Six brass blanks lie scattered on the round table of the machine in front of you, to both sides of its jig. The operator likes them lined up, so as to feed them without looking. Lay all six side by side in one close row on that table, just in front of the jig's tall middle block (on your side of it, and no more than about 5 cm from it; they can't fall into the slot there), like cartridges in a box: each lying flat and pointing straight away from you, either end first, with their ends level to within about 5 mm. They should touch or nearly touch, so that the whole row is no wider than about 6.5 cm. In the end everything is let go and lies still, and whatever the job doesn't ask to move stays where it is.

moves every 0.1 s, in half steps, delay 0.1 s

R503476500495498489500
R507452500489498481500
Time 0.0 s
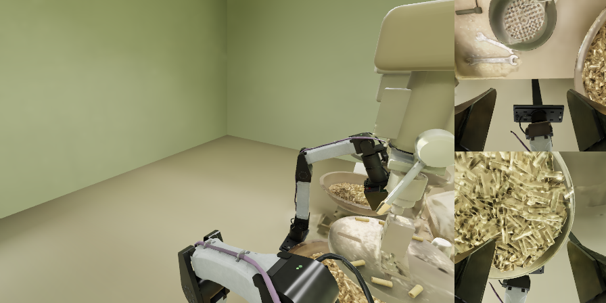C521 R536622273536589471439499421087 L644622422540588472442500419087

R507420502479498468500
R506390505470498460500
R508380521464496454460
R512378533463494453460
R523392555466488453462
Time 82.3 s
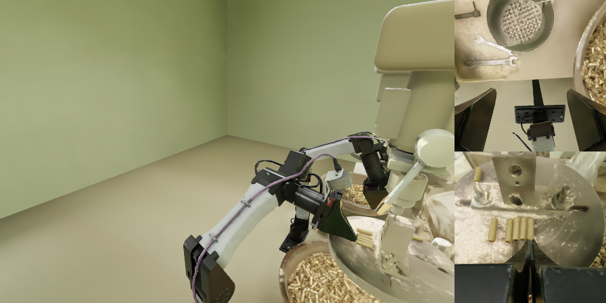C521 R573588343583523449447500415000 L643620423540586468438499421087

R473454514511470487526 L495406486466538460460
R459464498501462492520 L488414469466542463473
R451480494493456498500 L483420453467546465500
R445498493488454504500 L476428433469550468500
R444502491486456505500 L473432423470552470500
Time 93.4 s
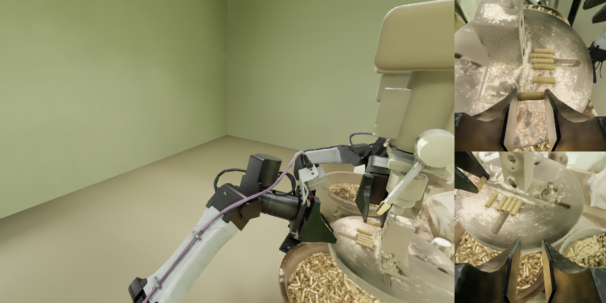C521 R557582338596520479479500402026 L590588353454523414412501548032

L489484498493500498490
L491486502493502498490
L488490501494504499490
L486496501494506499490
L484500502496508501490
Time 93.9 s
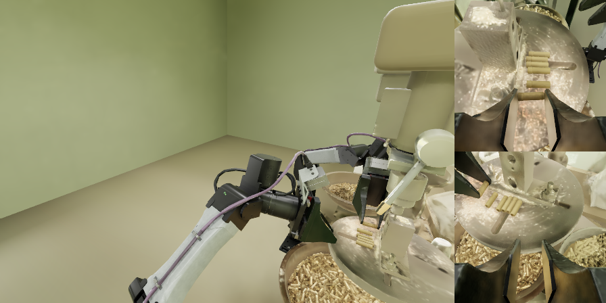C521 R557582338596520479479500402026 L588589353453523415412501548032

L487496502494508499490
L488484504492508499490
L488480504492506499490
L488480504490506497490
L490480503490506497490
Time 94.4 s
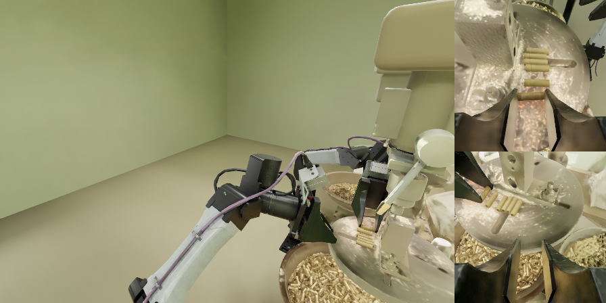C521 R557582338596520479479500402026 L587591353452525416413498549032

L491482504490506497490
L492482503490504497490
L494482502492504499490
L495484504493502498490
L498488504
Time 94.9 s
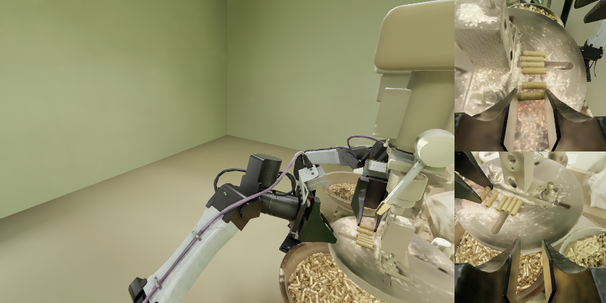C521 R557582338596520479479500402026 L586590352450523417414499551032

L498492504
L499492506
L499492506
L501494504
hold
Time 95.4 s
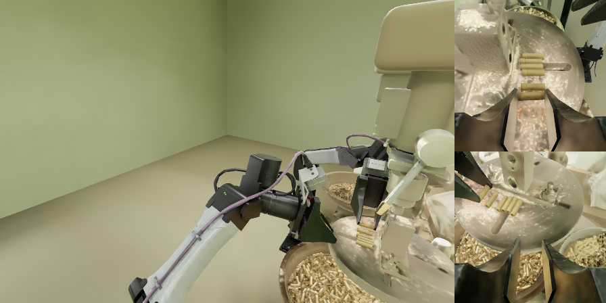C521 R557582338596520479479500402026 L586589353450522416414501552032

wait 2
L498504497
L495510494504502502490
L493510490
L492510489504504502490
L491510484
L493508480
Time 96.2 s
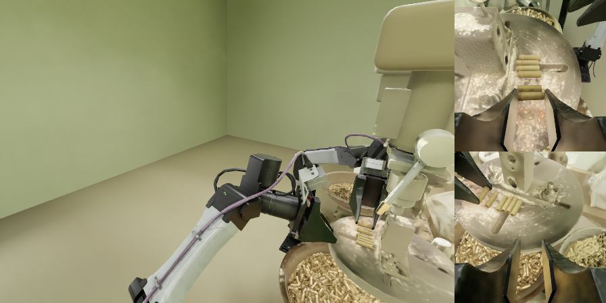C521 R557582338596520479479500402026 L585589353449522417415501553032

L495510476504504502490
L497514472
L503518473507502502490
L503520478507500502490
L506518481
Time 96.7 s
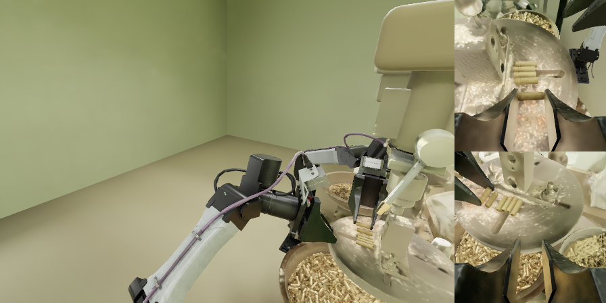C521 R557582338596520479479500402026 L583588351447521418416502555032

L504518482
L504518482
L505518484
L505516484
L505510489
L502508493
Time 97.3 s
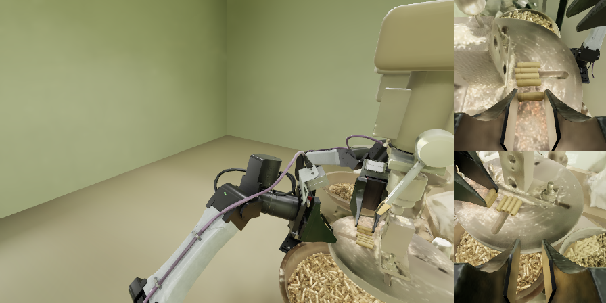C521 R557582338596520479479500402026 L583589350446522419417501555032

L502508496
L503508498
L503508498
L503508498
L503506498
L503506498
L503506498
L503506498
L502506499
L502506499
L502506499
L502506499
L502506499
L500506500
L500506500
L502506499
L502506499
L500506500
L501498502500500500490
L504490502497500500490
L506490508497498500490
L509492513
L510494520497496500490
L513496525500494500490
L513496525500494500490
L511502525
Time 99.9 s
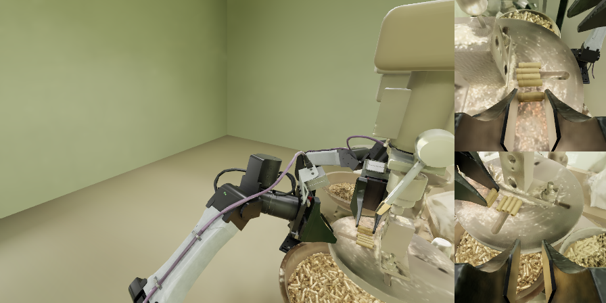C521 R557582338596520479479500402026 L583589350446521418417501555032

L511508525503494500490
L509510526504494502490
L509516523507496502490
L507522520511496505490
L506522518511496505490
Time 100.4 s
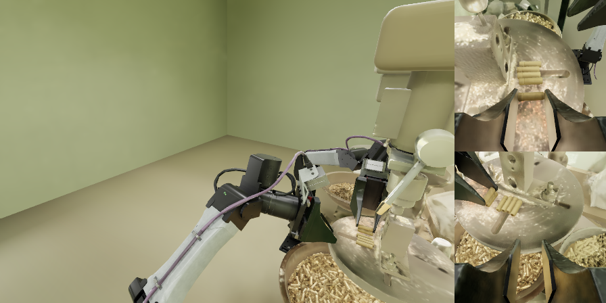C521 R557582338596520479479500402026 L584589350447520418416503555032

L506522518511496505490
L506522518511496505490
L506522518512496503490
L506522518512496503490
L507522517512496503490
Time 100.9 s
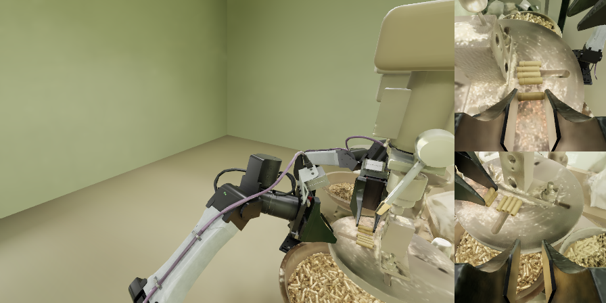C521 R557582338596520479479500402026 L584589350447520417416503554032

L507520517511496505490
L507520517511496505490
L507520517511496505490
L506520518512496503490
L503508510510498503490
L500494503504500502490
L504488509503498500490
L507484517500496500490
L507484527
L511486532499494498490
L513486535499494498490
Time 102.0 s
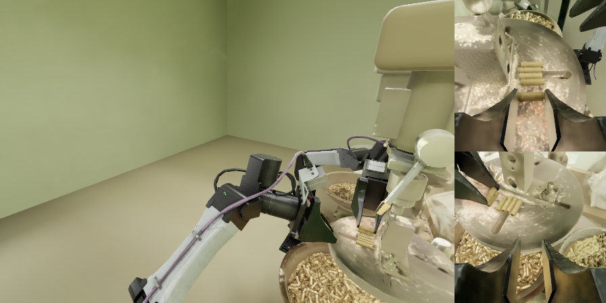C521 R557582338596520479479500402026 L584589350447521418416502554032

L510490535500494500490
L506494532
L501494529
L500492527
L498490524
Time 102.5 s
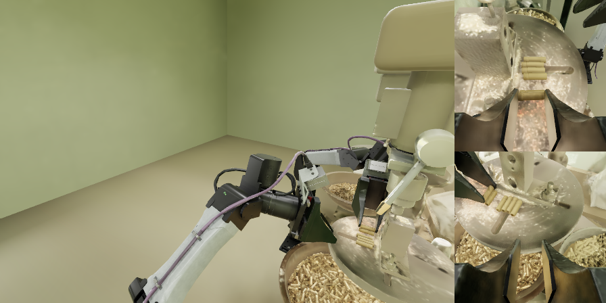C521 R557582338596520479479500402026 L586590351449521417415501553032

L498490524
L498490524
L498490524
L498488521
L497484517
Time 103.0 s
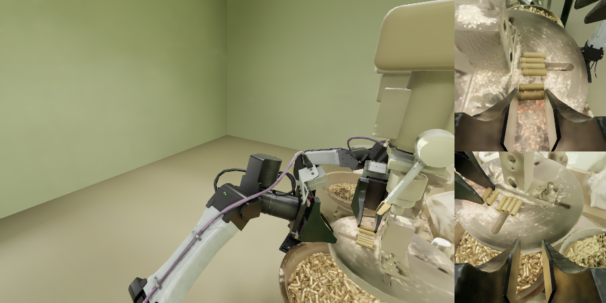C521 R557582338596520479479500402026 L586591352450523417414499551032

L498478514493500498490
L497480510493502498490
L498486504
L499492498
L497492500
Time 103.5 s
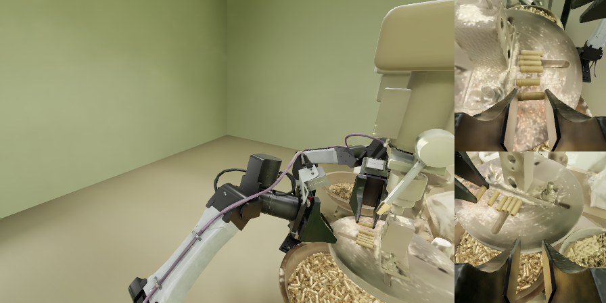C521 R557582338596520479479500402026 L586589354451522416414501551032

L497492500
L497494500
L497494500
L497494500
L499494498
hold
L500502497
L502506496
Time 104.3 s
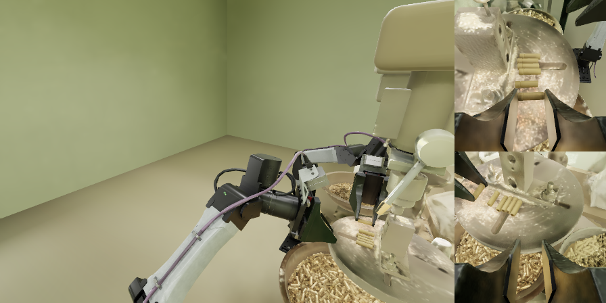C521 R557582338596520479479500402026 L586588354450521416414502552032

L502506496
L502506496
L502506496
L502506496
L502514493504498502490
L502518493506498501490
L501524492507500502490
L502530489510500503490
L501534487510500503490
L502532489510500503490
L500526493507500502490
L499518496
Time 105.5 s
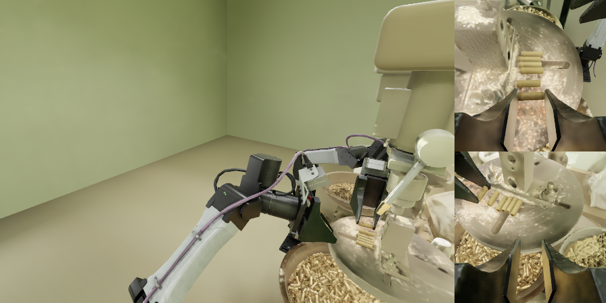C521 R557582338596520479479500402026 L586590353449522417415500552032

L498516497
L498514497
L498514497
L498514497
L498514497
L498512497
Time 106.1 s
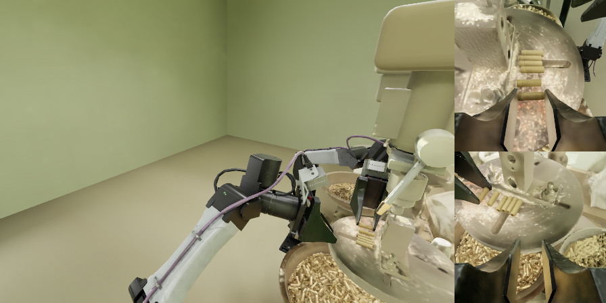C521 R557582338596520479479500402026 L586591353449523417415499552032

L499506498
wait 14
L496502495
L493500490500502500490
L493502488
L490502483500504500490
L490502480
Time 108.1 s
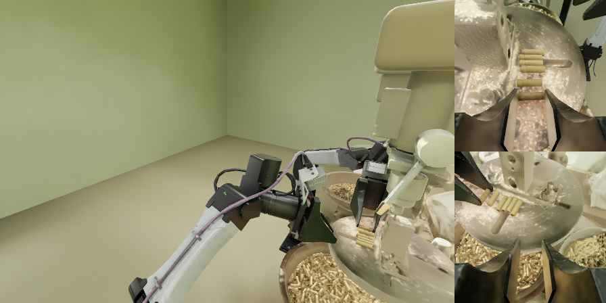C521 R557582338596520479479500402026 L586591353449523417415499552032

L489502478503506500490
L489502481
L490502483504504502490
L490502490
L492502493
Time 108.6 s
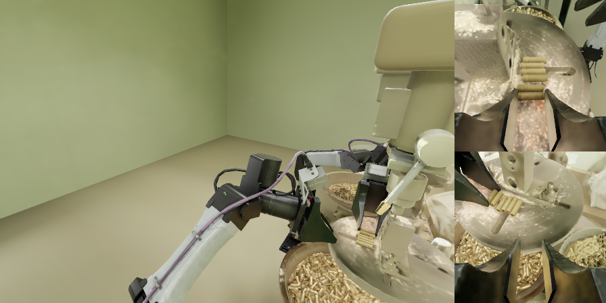C521 R557582338596520479479500402026 L585592349448522418416500554032

L492502493
L492502496
L493502498
L493502498
L494502499
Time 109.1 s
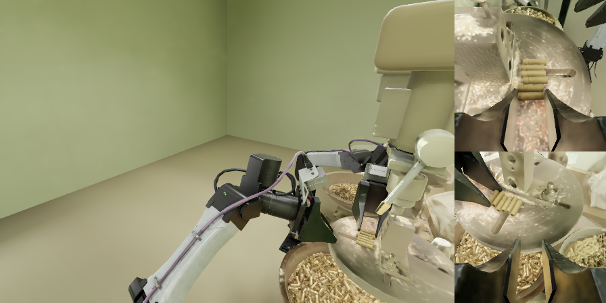C521 R557582338596520479479500402026 L584591349447522418416500554032

hold
hold
hold
hold
L498502501503500500514
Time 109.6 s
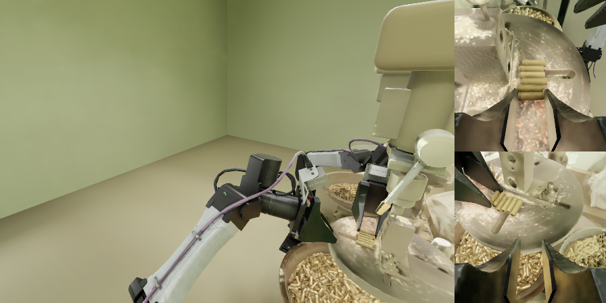C521 R557582338596520479479500402026 L584591348447523418416499554032

L500502503503500500507
hold
L505502496
L506500498
L506498498496500498500
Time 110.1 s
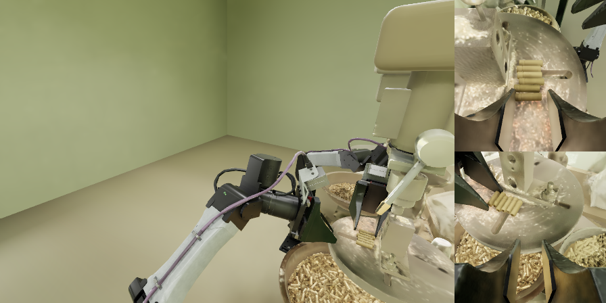C521 R557582338596520479479500402026 L583591349447524419416498555038

L507484502493500498500
L506468505489500495500
L519454509484492495500
L531440512479482491500
L534440520479474491500
L534438530477466492500
L531444549479458491500
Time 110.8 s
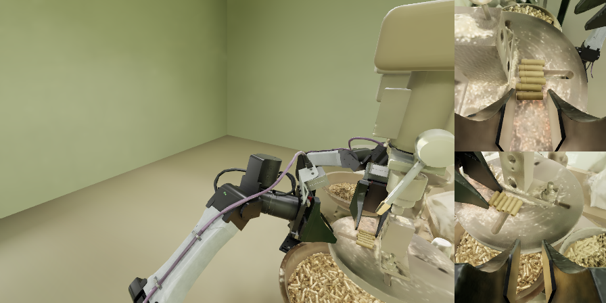C521 R557582338596520479479500402026 L585591349450525417414497551038

L523448565480454493500
L519450573481452494489
L518452571482452496489
L517452567482452496492
L519454563482450496500
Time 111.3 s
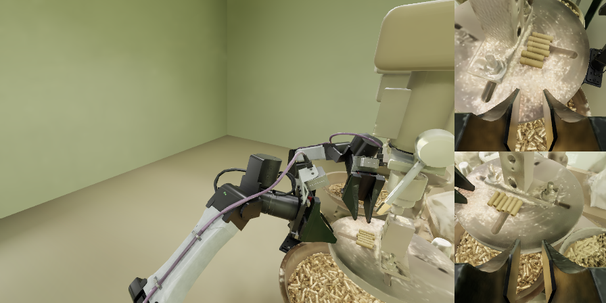C521 R557582338596520479479500402026 L588591361475527407404499526027

R499498496502506499500 L522458563483448497500
R498496491505510496500 L523460565483448497500
R507500490506522498500 L528462566484446499500
R516504495506530498500 L531466566484446499500
R529508506504536499500 L538468566484444499500
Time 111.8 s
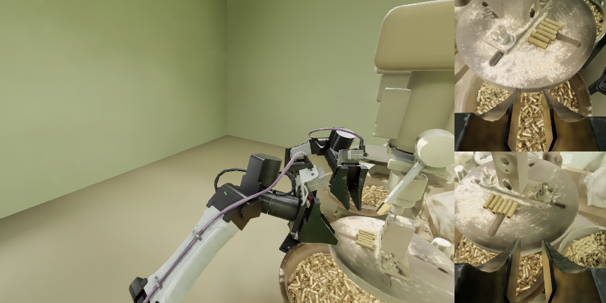C521 R558581336595519474474502404026 L588589372500527404400503501027

R538518514501540504500 L545472569486442501500
R543522518499540506489 L552470571486438501500
R541518519498538504489 L557470577486436501500
R533512515501532502493 L558472579484436499500
R525498511503526498500 L560472582484436499500
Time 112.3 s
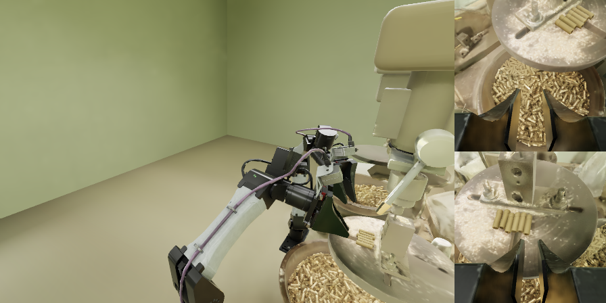C521 R569584343587521455454502411016 L592590382529528408404507472027

R511498502502518499500 L551468567483450500500
R506514501498508504500 L544468560483456500500
R503526500493502508500 L533464552480464500500
R507530502492500509500 L523462548478470501500
R507532502490500510500 L517458537476480505500
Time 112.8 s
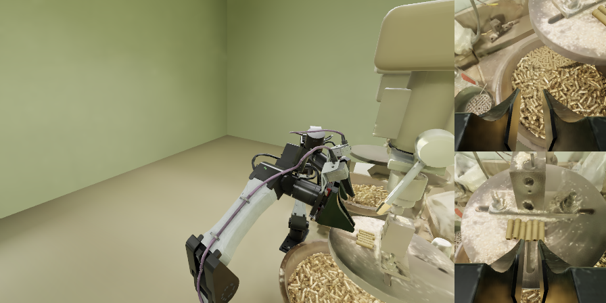C521 R573584346584521450448506415016 L595591390550527417413512452027

R504524499493500508500 L514456529476486508500
R503518500495500506500 L507452522476492508500
R502518499493500508500 L500452517474498509500
R503520498493500508500 L498454514477500509500
R503522498493500508500 L497458512477500509500
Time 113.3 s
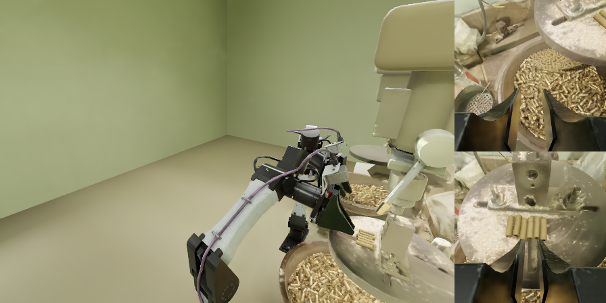C521 R574586347584522450448504415016 L594589391553524418415511448027

R503520498493500508500 L499458513477500509500
R503516498493500508500 L504460512478498511500
R502514496495500506500 L509462513480496510500
R502514496495500506500 L509462513480496510500
R502514496495500506500 L509462513480496510500
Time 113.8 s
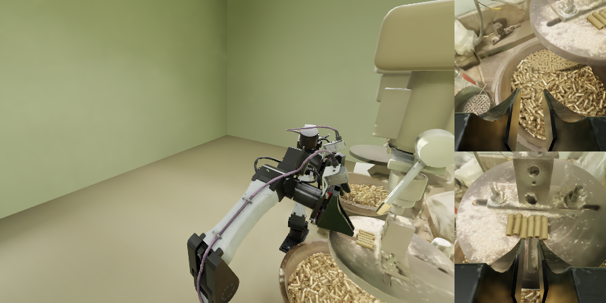C521 R574587347584522450448503415016 L593588391551523417414510450027

R502512499495500506500 L509462513480496510500
R500510500496500505500 L508466511482496509500
R500508500 L507472510485498506500
R500508500 L505478506486498505500
R500508500 L502486503492500503500
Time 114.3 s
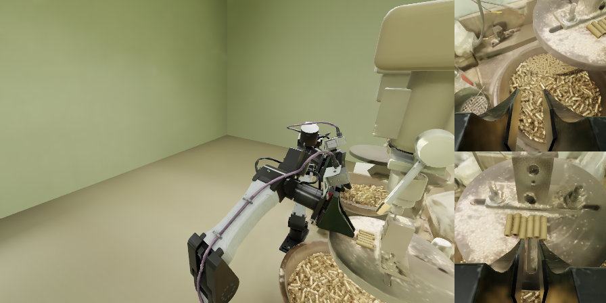C521 R574588346583522449448502415016 L593586392552520417415505448027

R499506498 L499494498
R499504498 L498500497
L496504495
L498504497
L498504497
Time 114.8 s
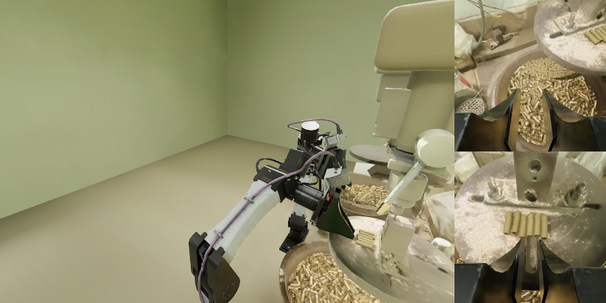C521 R574589346583523449448500415016 L594584393552518416415501448027

L498504497
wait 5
R502498496
R507496492502504499500
R510498490
R511496492502504499500
R509496496
